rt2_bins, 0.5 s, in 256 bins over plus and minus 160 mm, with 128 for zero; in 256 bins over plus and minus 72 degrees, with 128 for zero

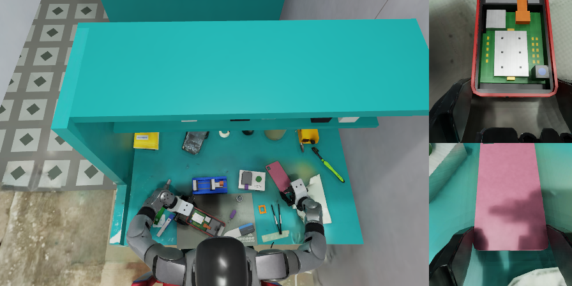R 287 -304 23, 63 29 -73, 40 -91 -1, 63. L 191 101 15, -33 -59 -74, -87 49 1, 70. Camera 9 27 1188, 39 -2 -92, -3 -100 1

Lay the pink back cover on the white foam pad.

0 128 128 128 128 128 128 99 128 128 128 128 128 128 84
